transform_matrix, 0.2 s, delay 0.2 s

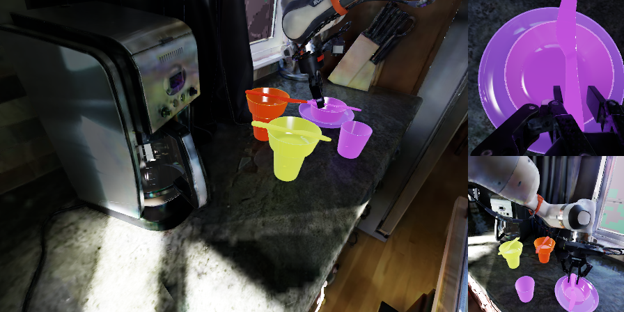R 556 -239 60, -39 -16 -91, -41 91 2, 32. Camera 258 540 422, 52 -60 -61, -75 -67 2
matrix: -0.821 -0.414 -0.392 0.556 -0.385 0.910 -0.155 -0.239 0.421 0.023 -0.907 0.060; gripper: 0.032

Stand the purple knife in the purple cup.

matrix: -0.825 -0.423 -0.375 0.553 -0.384 0.906 -0.177 -0.242 0.414 -0.002 -0.910 0.056; gripper: 0.000
